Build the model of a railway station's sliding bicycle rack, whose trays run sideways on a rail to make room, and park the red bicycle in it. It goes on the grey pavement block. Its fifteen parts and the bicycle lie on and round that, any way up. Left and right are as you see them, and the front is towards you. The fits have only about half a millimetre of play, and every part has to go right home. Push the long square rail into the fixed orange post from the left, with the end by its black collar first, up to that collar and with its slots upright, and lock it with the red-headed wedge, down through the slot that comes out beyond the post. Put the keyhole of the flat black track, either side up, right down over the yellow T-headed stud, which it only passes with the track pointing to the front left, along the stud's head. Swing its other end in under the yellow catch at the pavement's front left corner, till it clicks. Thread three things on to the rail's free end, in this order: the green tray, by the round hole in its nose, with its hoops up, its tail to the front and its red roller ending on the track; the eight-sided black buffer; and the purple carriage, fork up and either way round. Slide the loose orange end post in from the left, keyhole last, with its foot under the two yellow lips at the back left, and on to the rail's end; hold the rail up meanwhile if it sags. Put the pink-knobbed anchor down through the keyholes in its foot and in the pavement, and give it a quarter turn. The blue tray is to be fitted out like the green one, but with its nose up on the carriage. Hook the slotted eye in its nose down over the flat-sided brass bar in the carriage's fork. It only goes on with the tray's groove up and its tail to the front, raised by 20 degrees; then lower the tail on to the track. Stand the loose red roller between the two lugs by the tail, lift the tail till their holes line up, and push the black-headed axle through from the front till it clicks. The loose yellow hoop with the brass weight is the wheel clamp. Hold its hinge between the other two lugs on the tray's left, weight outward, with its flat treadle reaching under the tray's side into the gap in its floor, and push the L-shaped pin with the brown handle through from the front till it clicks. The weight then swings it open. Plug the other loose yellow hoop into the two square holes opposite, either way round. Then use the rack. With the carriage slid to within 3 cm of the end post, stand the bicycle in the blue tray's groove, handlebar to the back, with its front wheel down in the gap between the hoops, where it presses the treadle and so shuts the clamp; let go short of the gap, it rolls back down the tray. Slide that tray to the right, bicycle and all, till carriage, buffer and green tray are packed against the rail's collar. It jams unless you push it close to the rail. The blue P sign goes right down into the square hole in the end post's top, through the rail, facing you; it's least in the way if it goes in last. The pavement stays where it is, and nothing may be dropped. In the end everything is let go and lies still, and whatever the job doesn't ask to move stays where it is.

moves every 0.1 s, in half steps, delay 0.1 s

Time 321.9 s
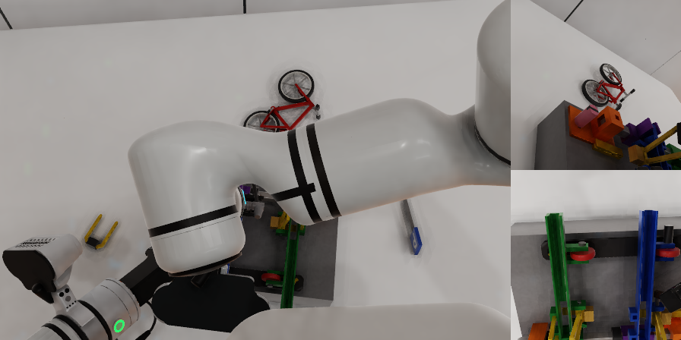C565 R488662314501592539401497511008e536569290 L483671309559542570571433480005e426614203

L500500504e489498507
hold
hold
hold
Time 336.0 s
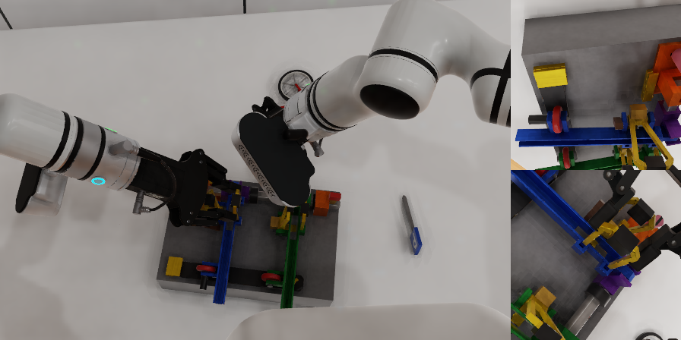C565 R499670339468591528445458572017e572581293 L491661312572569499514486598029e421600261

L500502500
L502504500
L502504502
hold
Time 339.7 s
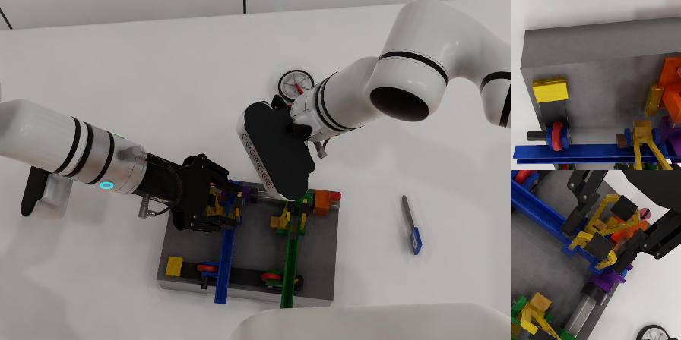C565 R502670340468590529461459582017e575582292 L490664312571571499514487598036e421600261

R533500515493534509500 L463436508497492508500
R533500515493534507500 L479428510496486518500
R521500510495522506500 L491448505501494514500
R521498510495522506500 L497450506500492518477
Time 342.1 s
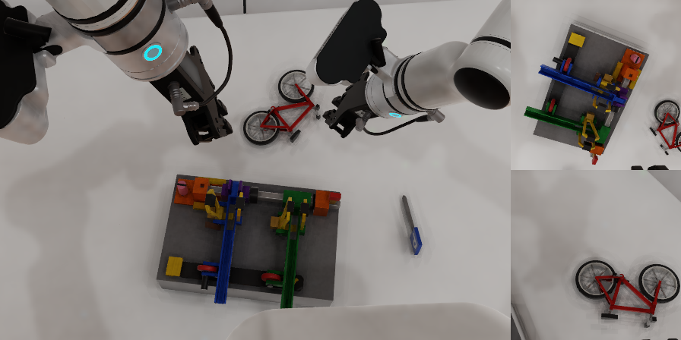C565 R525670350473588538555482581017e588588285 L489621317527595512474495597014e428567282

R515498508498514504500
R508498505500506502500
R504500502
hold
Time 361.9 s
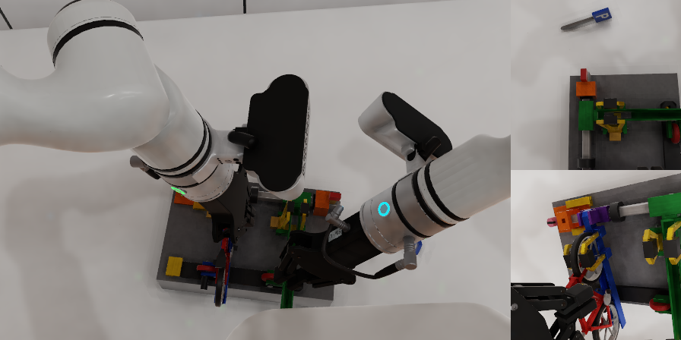C565 R506659289440579485579556475013e594604266 L495656305525597506489509401006e426570280

R550482507 L500500500500500502506
R550482505 L492476499
R558472504 L486452499500500498500
R550480507 L488456503
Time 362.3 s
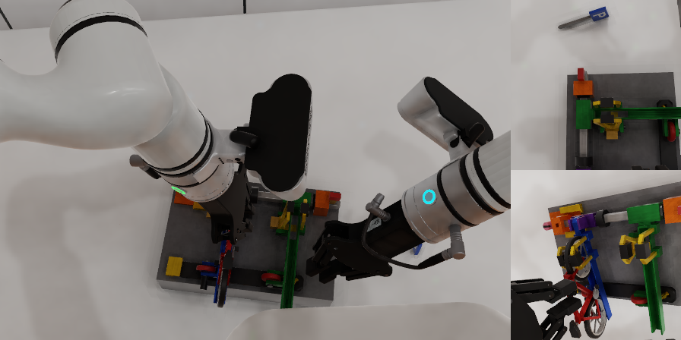C565 R517654291440579485579556475013e600601265 L494651305525597506489509401014e426568281

R522494500 L478468522498500502486
R504500498 L470468539494500503486
L472496555494496503495
L477532552494498503500
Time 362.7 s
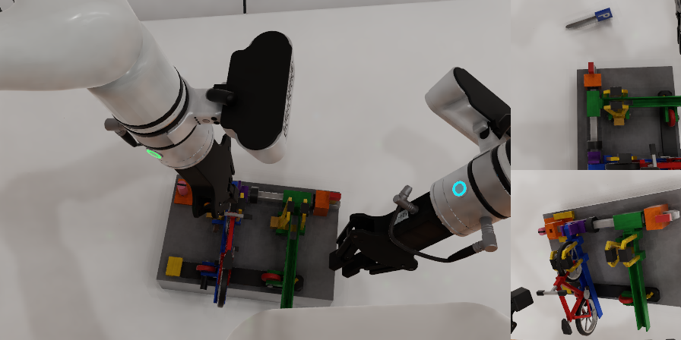C565 R520653291440579485579555475013e602599264 L490647310524597503488506401000e425565281

L480548538492498503500
L485552531494498503500
L489556527494500503500
L494552523
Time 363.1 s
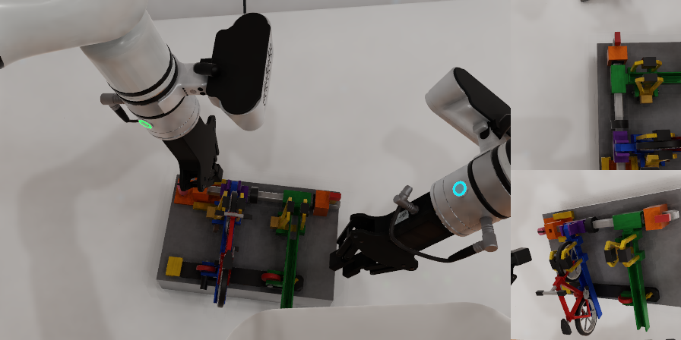C565 R520653291440579485580555475013e602599264 L485658320521598499487502401000e431570282

L498534516
L501528506
L504530502
L504530498
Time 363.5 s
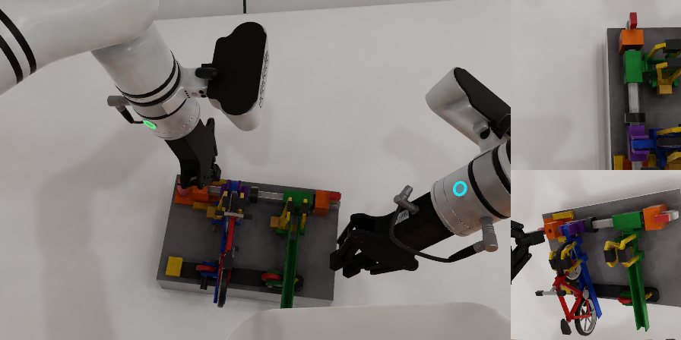C565 R520653291440579485580555475013e602599264 L485665322521598498488501401000e435574283

L504524498
L502514500
L502510498
L502512498
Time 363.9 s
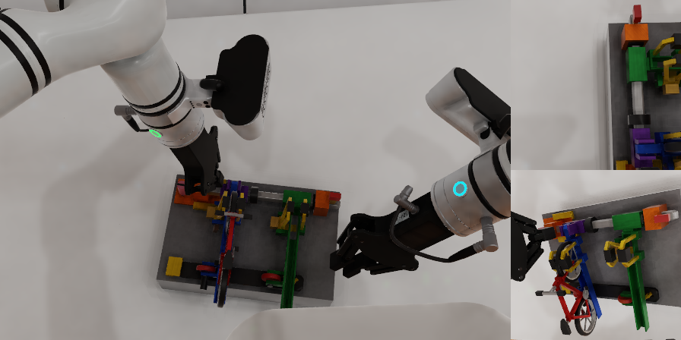C565 R520653291440579485580555475013e602599264 L485668322521598498488501401000e436576282

L502516498
L502516498
L504516498
L504510498
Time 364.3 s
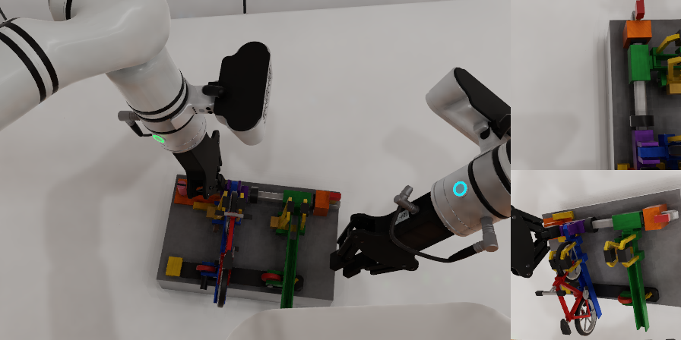C565 R520653291440579485580555475013e602599264 L485671322521598498488501401000e437577282

L502504498
hold
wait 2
L504500498498500502500
L510500499
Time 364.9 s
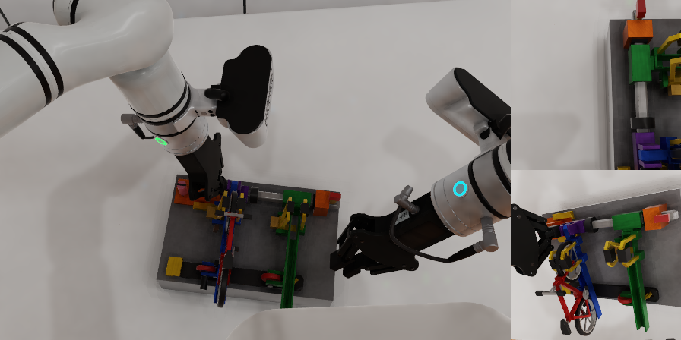C565 R520653291440579485580555475013e602599264 L486672322520598498488500401000e439578282

L518500498
L519500496
L521498496
L520498498
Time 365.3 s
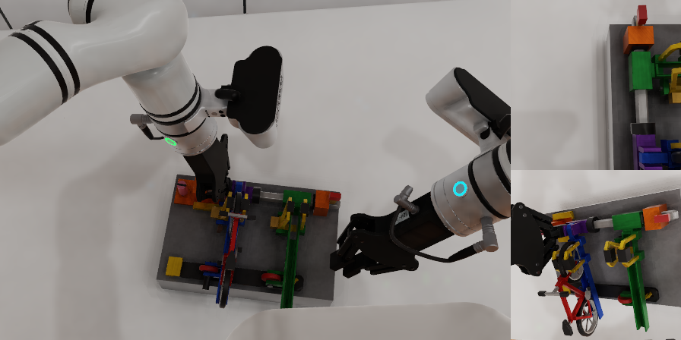C565 R520653291440579485580555475013e602599264 L488672321520598497488500401000e441578283

L522498498
L520498498
L522498498
L520498500
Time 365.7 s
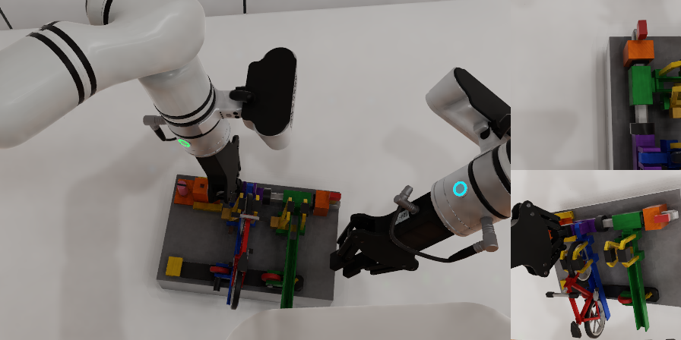C565 R520653291440579485580555475013e602599264 L492672321520598497488499401000e444578283

L514498499
L514498499
L516498500
L518498498
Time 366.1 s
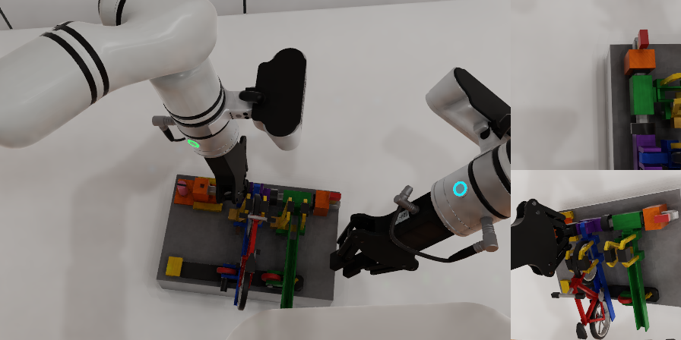C565 R520653291440579485580555475013e602599264 L494672321520598497488499401000e445578283

L516498498
L512498499
L508498501
L504498500
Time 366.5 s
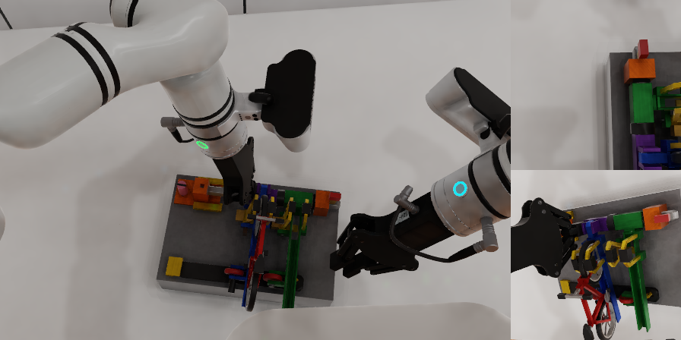C565 R520653291440579485580555475013e602599264 L496672321519598497488499401000e447577283

L504498500
L504498500
L504498500
L504498500
L504498500
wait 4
R502504518503500486500 L492472501
R504510537509498475500 L480444502
R499504532510494483500 L481454506
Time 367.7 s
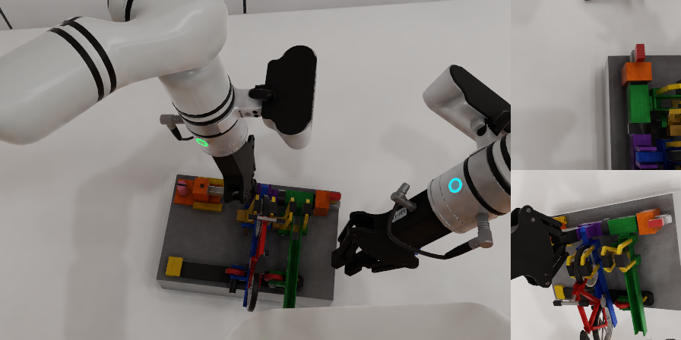C565 R521654293446583486583550475013e601598267 L496668320520598497488499401000e445576284

R501504530508496483488 L461466504
R506510537507496475488 L444462496
R500504534508494479500 L444468500
R499504530508496481500 L440472500
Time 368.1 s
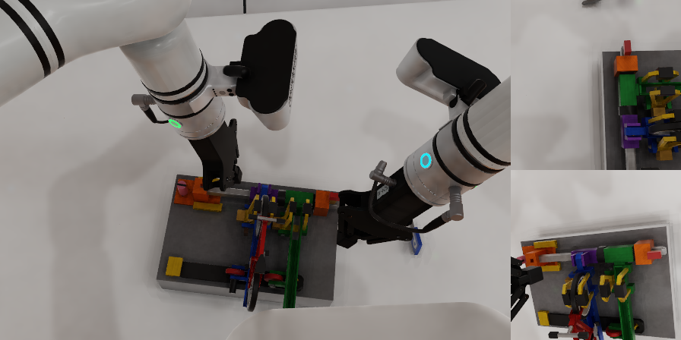C565 R521656300459590489590539479000e595594277 L490660320521598497487500401000e437571284

R501508532508496477500 L432472493
R499504532508496481500 L432476497
R498504536508494477500 L460490500
R503510545509494469500 L484498500
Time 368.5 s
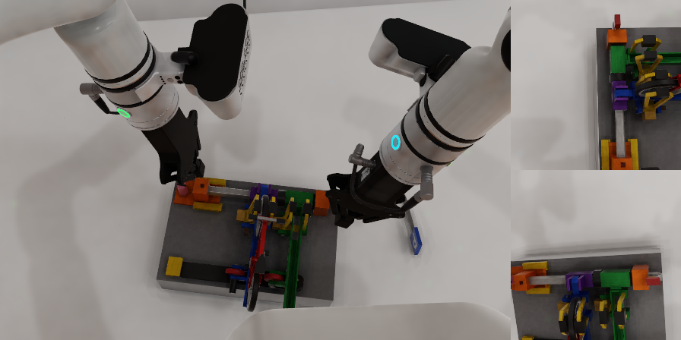C565 R523658307476597494596523483000e585588285 L479654320521598497488500401000e429568282

R497508550509494467500 L492502497
R499506546509496471500 L492502499
R497502530506496483500 L492502499
R498512516503496490500 L492502501
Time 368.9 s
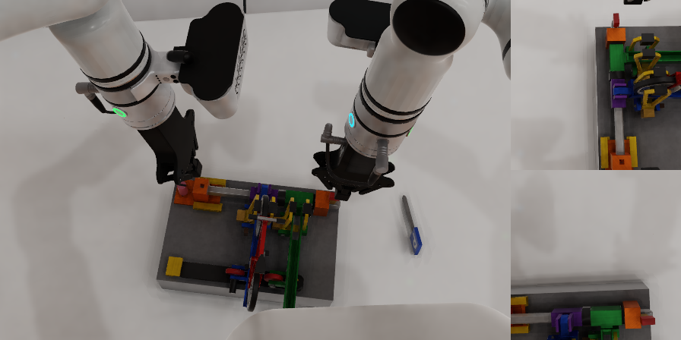C565 R523659316495600498599505487000e573583292 L479654319521598497487500401000e428568282

R499522510503498492500 L492502501
R497522510503500492500 L494502499
R495512508 L496502500
R496510504
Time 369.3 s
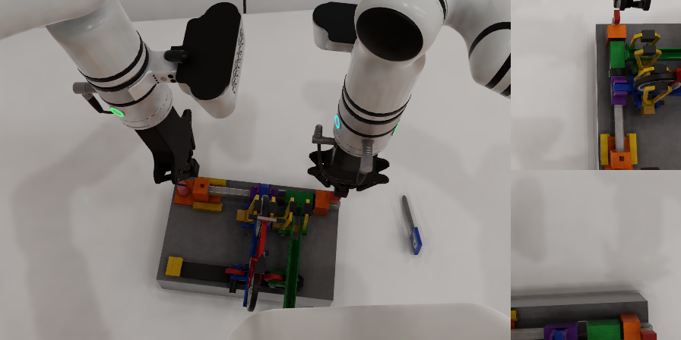C565 R523663317500600499599500487000e569583292 L478654319520598497488500401000e428568282

R498512502
R498516500
R498516500
R498516500
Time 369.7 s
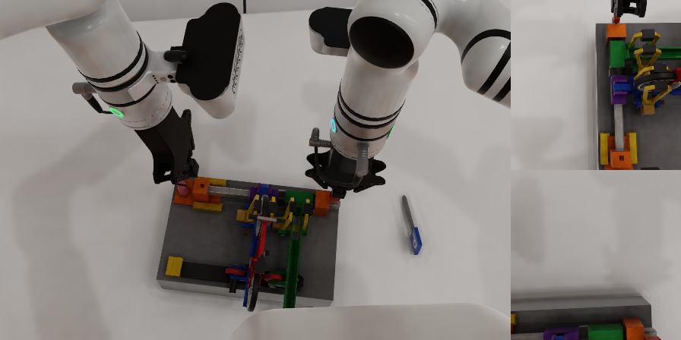C565 R523665318500600500599500488000e569584292 L478654319520598497488500401000e428568282

R498510500
R500504500
hold
hold
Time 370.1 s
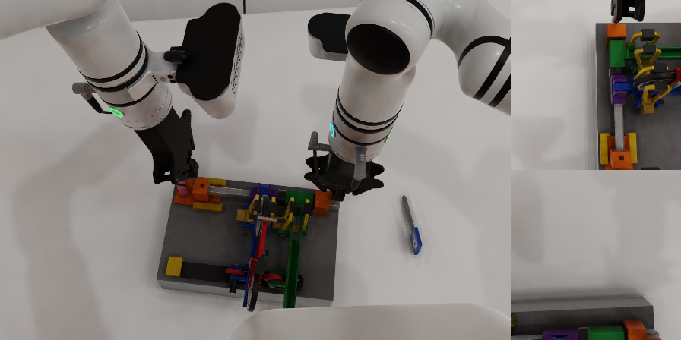C565 R523667317500600500599500488000e568585291 L478655319520598497488500401000e428568282

hold
R498506502
R500512500
R500514498
R500514500
R498508500
